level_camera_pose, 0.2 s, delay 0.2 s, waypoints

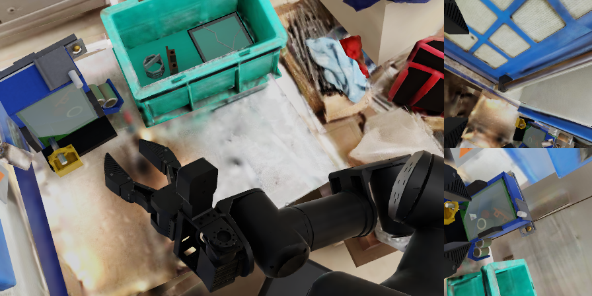R -159 820 295, -64 32 70, 76 39 53, 59. L -174 492 -144, -45 82 36, 62 -1 79, 108. Camera 1032, 0 94 35, 100 0 0
R460705324436532570576539553059 L456623214455582536562499579108

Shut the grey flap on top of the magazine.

R462706321437534570577533554060
